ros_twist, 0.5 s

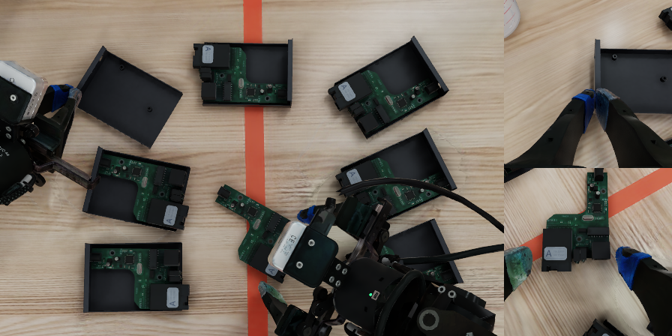R 184 -31 21, 35 61 -71, 87 -50 1, 71. L 348 185 26, 72 -41 -56, -50 -86 0, 1. Camera 152 -7 705, 17 1 -99, -1 -100 -1

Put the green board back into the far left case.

right_twist: {linear: {x: 0.000, y: 0.000, z: 0.000}, angular: {x: -0.01, y: -0.01, z: 0.00}}
right_gripper: {position: 0.073}
left_twist: {linear: {x: 0.000, y: 0.000, z: 0.000}, angular: {x: 0.00, y: 0.00, z: 0.00}}
left_gripper: {position: 0.000}
